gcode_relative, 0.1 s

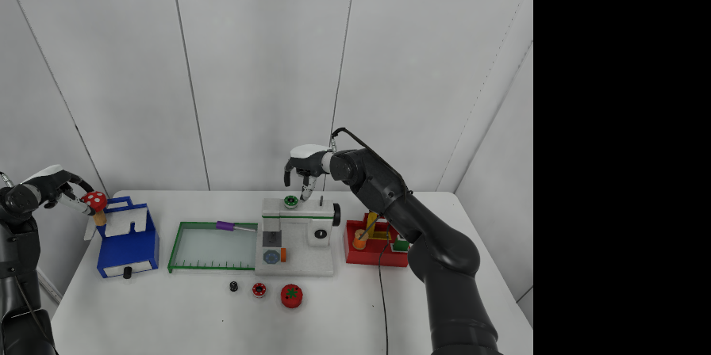R 626 -63 219, -28 43 -86, 84 54 0, 53, tips -62 115 175, -56 191 167, -41 122 106, -59 127 97, -85 124 93. L 556 436 254, 17 -45 -88, 93 37 -1, 59, tips -4 113 189, -5 193 181, 5 124 115, 24 130 113, 45 130 116. Camera 9 5 828, 74 1 -67, 0 -100 -1

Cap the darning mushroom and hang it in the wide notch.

T1 G91 G1 X0.0 Y0.0 Z0.0 A0.0 B0.0 C0.0 S58.1
T2 G91 G1 X-0.2 Y2.6 Z0.3 A0.0 B0.0 C0.0 S13.1
